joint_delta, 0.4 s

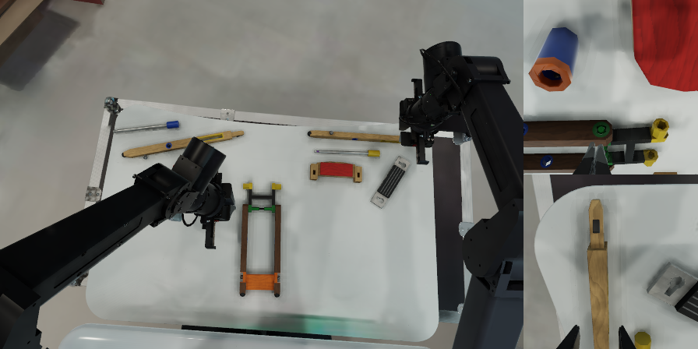R joints 2 145 126 -67 0 92, 496 -281 47, 0 0 -100, -100 0 0, 24. L joints -28 114 66 -28 16 -122, 317 70 46, 1 -37 -93, 100 4 0, 0. Camera 226 3 759, 22 1 -98, 7 -100 0

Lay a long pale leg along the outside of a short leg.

R500500483520501497501
